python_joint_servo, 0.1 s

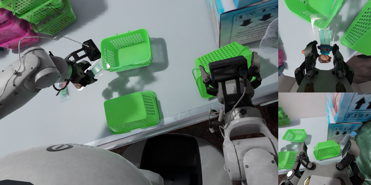R joints -129 -66 93 -136 -73 4 14, 351 -237 297, 95 17 -27, 18 -98 1, 120. L joints 52 -41 -33 -102 45 -8 -67, 377 238 135, 19 -8 -98, -79 -61 -10, 47. Camera 149 -203 878, 20 30 -93, 4 -95 -30
right.servo_j([-2.249, -1.159, 1.629, -2.377, -1.279, 0.077, 0.236])
right.gripper.move(0.120)
left.servo_j([0.912, -0.707, -0.572, -1.773, 0.790, -0.137, -1.174])
left.gripper.move(0.047)

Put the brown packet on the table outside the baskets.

left.servo_j([1.006, -0.613, -0.592, -1.844, 0.779, -0.029, -1.120])
left.gripper.move(0.040)
